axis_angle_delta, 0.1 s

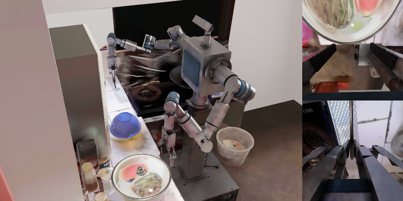R 446 -673 65, 0 0 -100, 99 -14 0, 10. L 416 413 151, 1 0 -100, 2 -100 0, 93. Camera 871 1412 1291, -28 -78 -56, -94 34 0

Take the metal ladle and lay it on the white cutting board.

right position: -0.5 2.8 2.1; rotation: 0.01 -0.03 1.00 1.8; gripper: 0.0
left position: 0.1 -2.7 1.4; rotation: -0.19 -0.31 -0.93 4.9
